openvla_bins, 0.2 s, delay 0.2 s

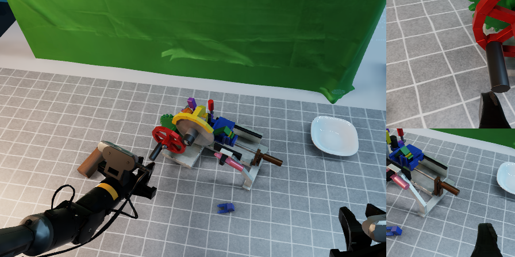R 251 131 416, -1 -42 91, 99 -12 -4, 31. L -118 88 669, 40 -32 86, 88 38 -27, 27. Camera 661, 0 -58 -82

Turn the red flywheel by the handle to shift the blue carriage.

128 128 128 129 128 129 75 128 128 130 128 128 128 73
